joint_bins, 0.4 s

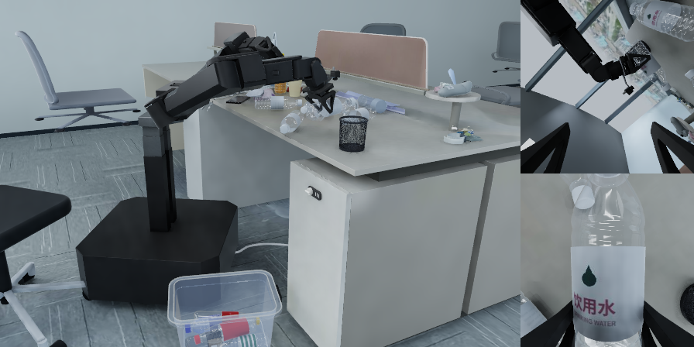R joints -120 36 113 -70 -112 9 69, 583 -204 841, 35 23 -91, 64 -77 5, 51. L joints -44 -130 74 113 -10 -7 16, 385 49 994, 38 -91 -16, 58 37 -73, 81. Camera 524 -1827 1184, -10 93 -34, 99 11 0

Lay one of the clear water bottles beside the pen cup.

130 137 136 107 126 96 126 110 128 128 128 128 128 128 128 211
